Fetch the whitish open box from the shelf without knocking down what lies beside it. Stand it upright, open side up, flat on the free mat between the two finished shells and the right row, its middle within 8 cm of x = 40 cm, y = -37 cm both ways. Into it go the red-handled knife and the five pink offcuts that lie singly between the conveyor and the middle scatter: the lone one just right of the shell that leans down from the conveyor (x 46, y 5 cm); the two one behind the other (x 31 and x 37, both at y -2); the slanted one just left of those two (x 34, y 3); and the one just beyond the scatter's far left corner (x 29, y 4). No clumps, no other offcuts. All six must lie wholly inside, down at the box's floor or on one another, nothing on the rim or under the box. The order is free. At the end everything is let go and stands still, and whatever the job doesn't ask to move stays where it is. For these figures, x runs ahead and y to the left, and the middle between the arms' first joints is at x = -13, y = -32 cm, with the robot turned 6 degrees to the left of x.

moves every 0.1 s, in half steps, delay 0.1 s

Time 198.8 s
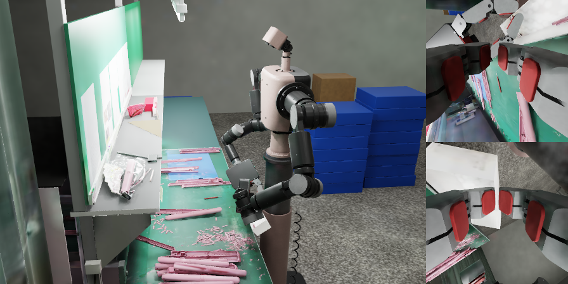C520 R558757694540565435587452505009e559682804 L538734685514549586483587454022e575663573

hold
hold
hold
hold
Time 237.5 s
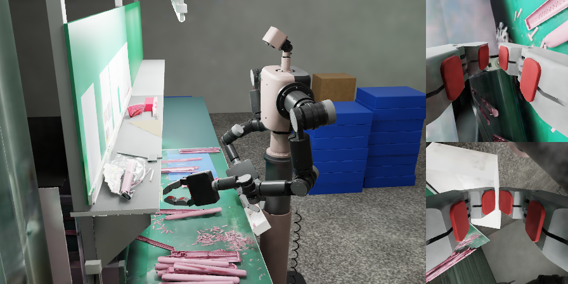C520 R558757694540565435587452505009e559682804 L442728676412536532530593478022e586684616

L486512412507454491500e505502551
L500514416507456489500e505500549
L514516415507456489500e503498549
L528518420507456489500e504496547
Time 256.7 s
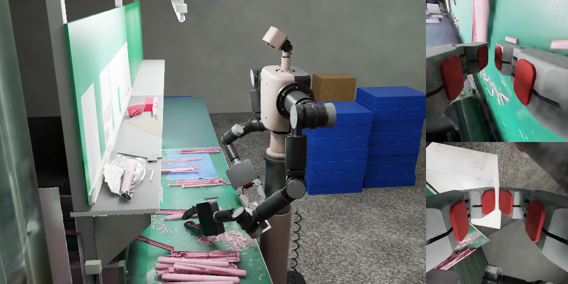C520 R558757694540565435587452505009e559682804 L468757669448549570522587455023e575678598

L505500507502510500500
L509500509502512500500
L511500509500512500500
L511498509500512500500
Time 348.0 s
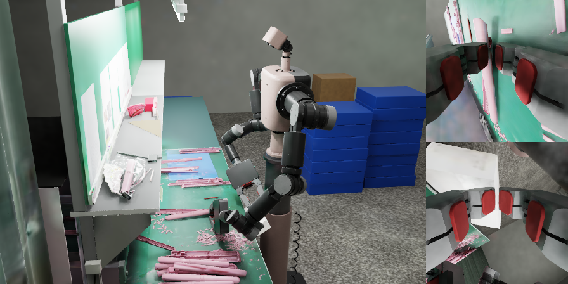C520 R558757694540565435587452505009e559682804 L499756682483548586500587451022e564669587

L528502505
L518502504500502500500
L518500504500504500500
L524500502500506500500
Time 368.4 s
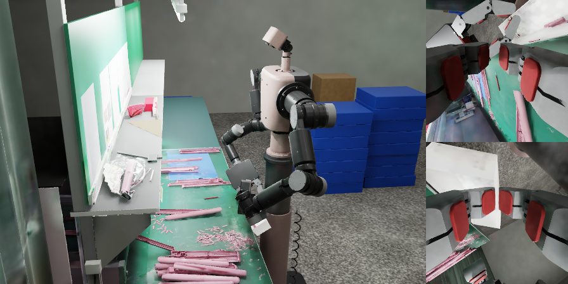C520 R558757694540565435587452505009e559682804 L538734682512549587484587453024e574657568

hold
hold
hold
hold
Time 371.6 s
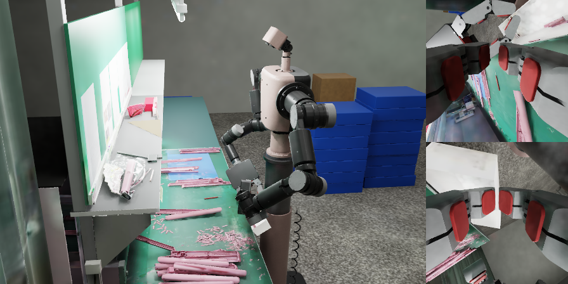C520 R557757694540565435587452505009e559682804 L538734682512549587484587453023e574657568

hold
hold
hold
hold
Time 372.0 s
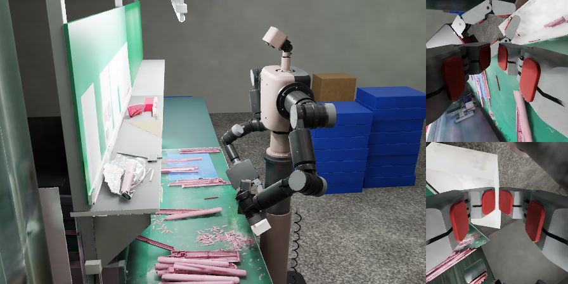C520 R557757694540565435587452505009e559682804 L538734682512549587484587453020e574657568

hold
hold
hold
hold
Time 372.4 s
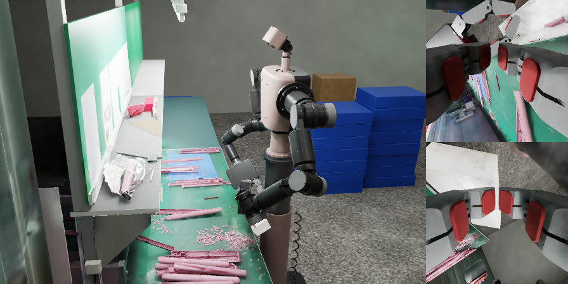C520 R557757694540565435587452505009e559682804 L538734682512549587484587453021e574657568

hold
hold
hold
hold
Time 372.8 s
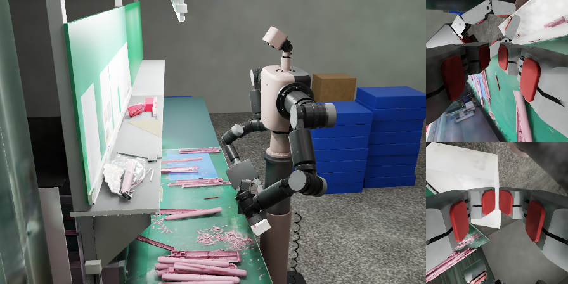C520 R557757694540565435587452505009e559682804 L538734682512549587484587453021e574657568

hold
hold
hold
hold
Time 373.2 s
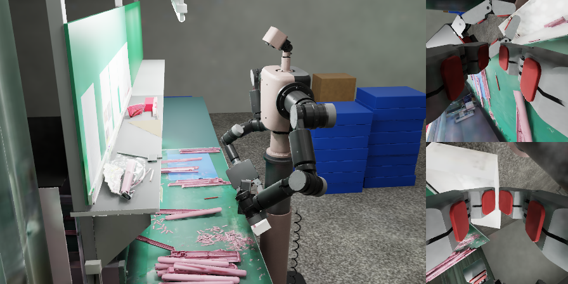C520 R557757694540565435587452505009e559682804 L538734682512549587484587453023e574657568

hold
hold
hold
hold
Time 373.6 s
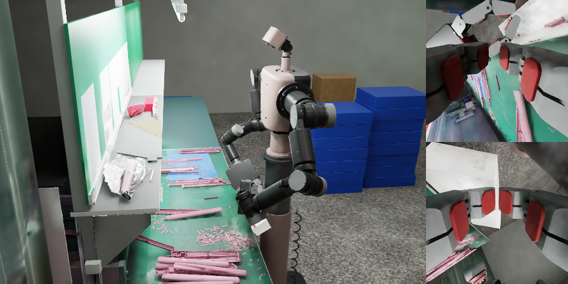C520 R557757694540565435587452505009e559682804 L538734682512549587484587453024e574657568

hold
hold
hold
hold
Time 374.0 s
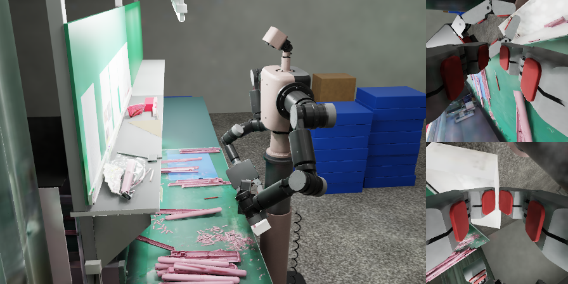C520 R557757694540565435587452505009e559682804 L538734682512549587484587453024e574657568

hold
hold
hold
hold
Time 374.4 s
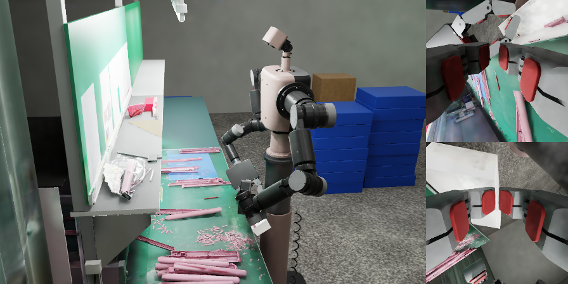C520 R557757694540565435587452505009e559682804 L538734682512549587484587453023e574657568

hold
hold
hold
hold
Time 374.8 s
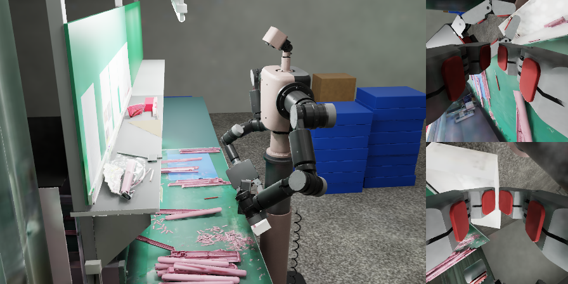C520 R557757694540565435587452505009e559682804 L538734682512549587484587453022e574657568

hold
hold
hold
hold
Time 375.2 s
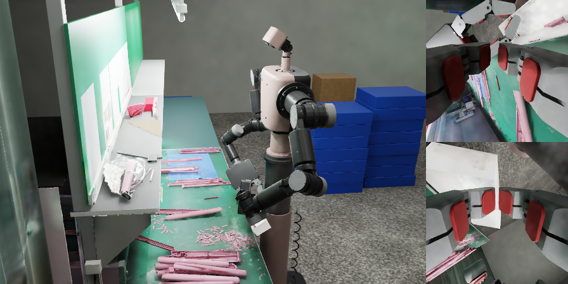C520 R557757694540565435587452505009e559682804 L538734682512549587484587453021e574657568

hold
hold
hold
hold
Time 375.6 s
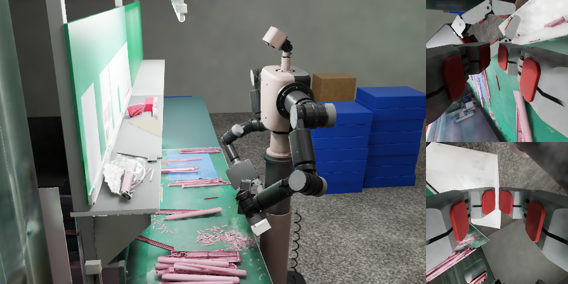C520 R557757694540565435587452505009e559682804 L538734682512549587484587453021e574657568

hold
hold
hold
hold
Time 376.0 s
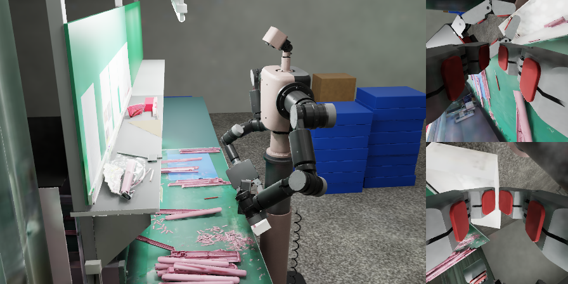C520 R557757694540565435587452505009e559682804 L538734682512549587484587453021e574657568

hold
hold
hold
hold
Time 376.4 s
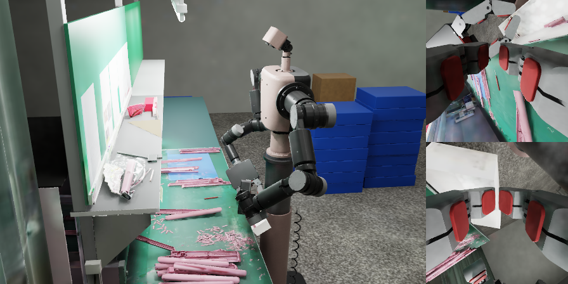C520 R557757694540565435587452505009e559682804 L538734682512549587484587453022e574657568

hold
hold
hold
hold
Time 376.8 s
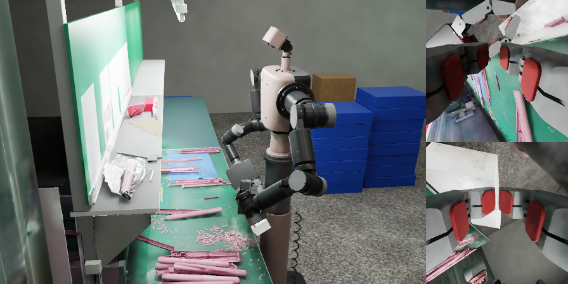C520 R557757694540565435587452505009e559682804 L538734682512549587484587453023e574657568

hold
hold
hold
hold
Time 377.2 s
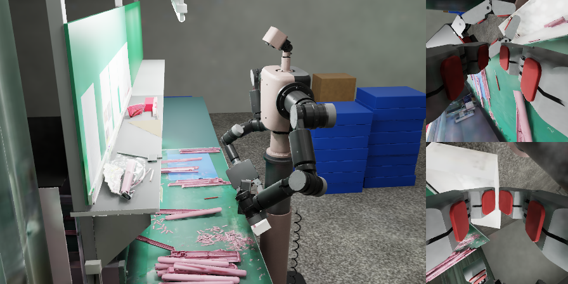C520 R557757694540565435587452505009e559682804 L538734682512549587484587453024e574657568

hold
hold
hold
hold
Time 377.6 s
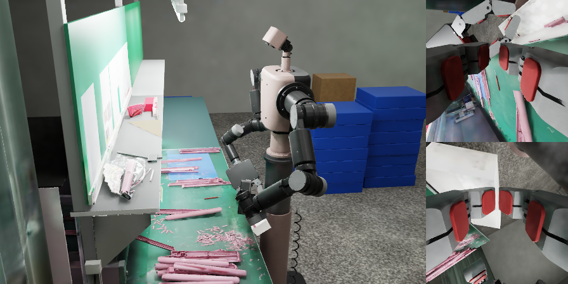C520 R557757694540565435587452505009e559682804 L538734682512549587484587453024e574657568

hold
hold
hold
hold
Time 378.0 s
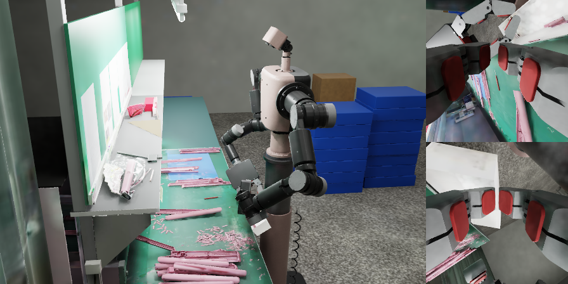C520 R557757694540565435587452505009e559682804 L538734682512549587484587453022e574657568

hold
hold
hold
hold
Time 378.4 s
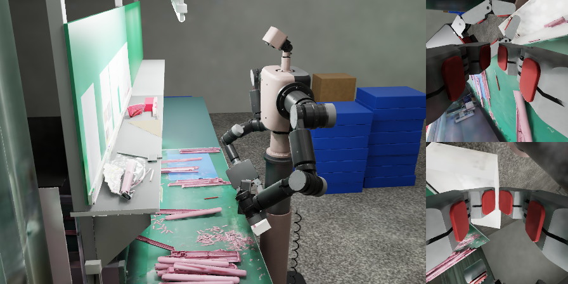C520 R557757694540565435587452505009e559682804 L538734682512549587484587453021e574657568

hold
hold
hold
hold
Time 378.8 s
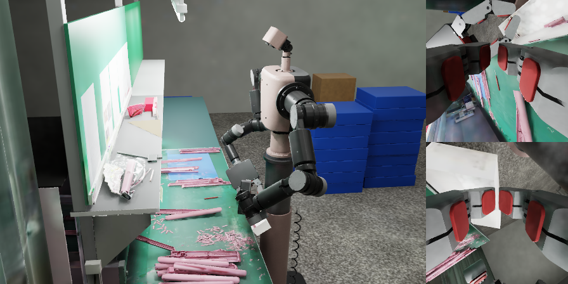C520 R557757694540565435587452505009e559682804 L538734682512549587484587453021e574657568

hold
hold
hold
hold
